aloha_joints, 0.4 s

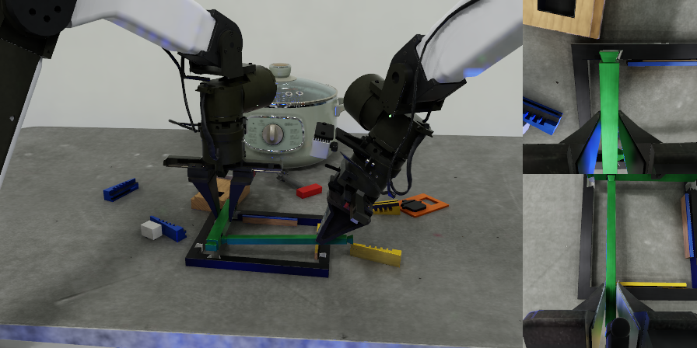R joints 30 97 59 -34 -24 -54, 270 -68 42, 1 50 -87, 100 -5 -1, 10. L joints -35 119 92 -62 -2 -32, 329 77 38, 1 0 -100, -5 -100 0, 16. Camera -338 -46 368, 93 9 -37, 10 -99 0
[-0.604, 2.072, 1.603, -1.075, -0.032, -0.553, 0.18, 0.525, 1.684, 1.021, -0.595, -0.419, -0.942, 0.11]

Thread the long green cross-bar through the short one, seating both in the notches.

[-0.600, 2.068, 1.601, -1.075, -0.020, -0.550, 0.00, 0.535, 1.684, 1.030, -0.598, -0.414, -0.931, 0.00]
